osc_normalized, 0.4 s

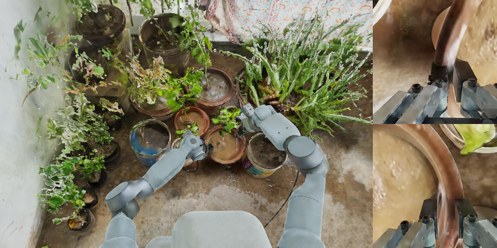R 629 -242 146, 12 20 -97, 52 -85 -11, 17. L 537 -92 138, 23 -37 -90, 47 -77 44, 7. Camera 33 55 1463, 45 -2 -89, -2 -100 1

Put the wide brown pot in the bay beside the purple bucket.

[0.017, -0.012, -0.037, 0.002, 0.000, 0.000, 1.00, -0.011, 0.025, -0.033, 0.007, -0.002, 0.001, 1.00]
